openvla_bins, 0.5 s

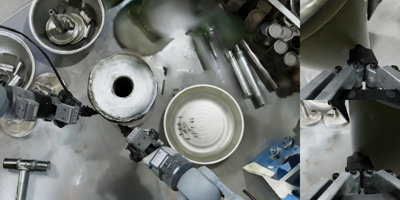R -78 69 1047, -63 -43 65, 63 -77 10, 0. L -138 33 1039, 74 11 67, -22 97 8, 0. Camera 1160, 0 -15 -99

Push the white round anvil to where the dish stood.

130 125 128 129 129 128 0 130 125 129 127 128 129 1
